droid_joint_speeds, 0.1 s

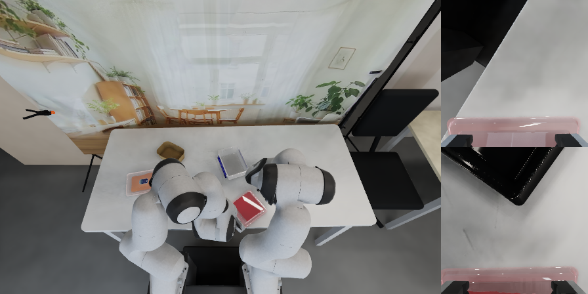R joints -14 13 7 -154 22 154 72, 358 -255 56, -17 21 -96, -82 -58 2, 59. L joints -26 21 -37 -159 -51 199 -89, 236 -84 62, 16 -21 -96, 81 59 1, 58. Camera -148 -40 1255, 57 2 -82, 2 -100 -1

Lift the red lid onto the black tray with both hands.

[-0.03, 0.14, 0.06, 0.02, 0.04, 0.12, -0.03, 0.25, 0.02, 0.20, 0.01, 0.09, 0.04, 0.12, 0.04, 0.25]
